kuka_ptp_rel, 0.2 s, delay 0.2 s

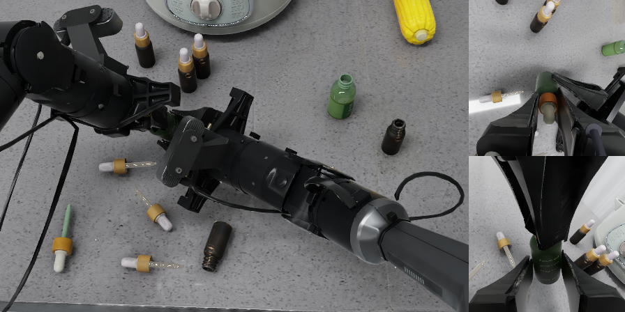R joints 35 112 -71 -37 -20 6, 415 82 71, 59 72 -37, 79 -42 45, 31. L joints -19 102 -93 -19 60 -12, 403 106 115, 32 -37 -87, -10 -93 35, 18. Camera 11 -15 690, 51 4 -86, 3 -100 -2

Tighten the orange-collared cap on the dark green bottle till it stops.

R: GRIP(20.8)
L: PTP_REL {A1 -0.08, A2 -0.01, A3 0.10, A4 0.03, A5 -0.16, A6 0.07}
L: GRIP(4.6)
